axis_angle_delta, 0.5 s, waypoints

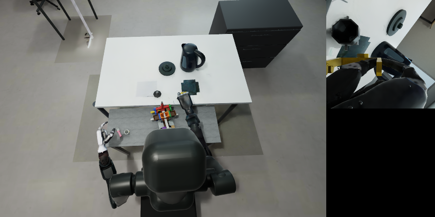R 556 -99 155, 86 1 -51, 42 54 73, 5, tips 0 104 164, -1 135 177, -10 98 117, -31 99 119, -48 100 120. L 330 376 161, 71 -70 2, 63 65 42, 52, tips -7 103 160, -6 177 167, 8 110 110, 33 113 109, 41 114 111. Camera 40 24 1092, 40 1 -92, -2 -100 -2

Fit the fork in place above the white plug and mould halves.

right position: -4.7 8.8 1.2; rotation: -0.80 -0.20 0.57 35.8; gripper: 0.0; thumb: 0.0 0.0 0.0
left position: 0.0 0.0 0.0; rotation: -0.86 -0.50 0.12 0.1; gripper: 5.0; thumb: 0.0 -0.1 0.0; index: 0.0 0.0 0.0
